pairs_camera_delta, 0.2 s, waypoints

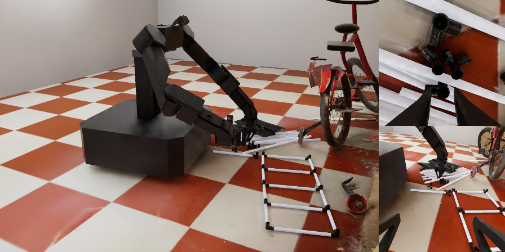R 209 49 1648, 30 -8 95, 95 5 -30, 99. L 374 87 2198, -7 96 27, -71 14 -69, 31. Base. Camera 878, 0 -94 -34

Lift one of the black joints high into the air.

R: rotation rx=+0.1 ry=+0.0 rz=+0.0 | L: position x=+0 y=+0 z=+2 rotation rx=+0.2 ry=-0.2 rz=+0.0 grip=+1 | base forward=+0 left=+0 turn_left=+0.0
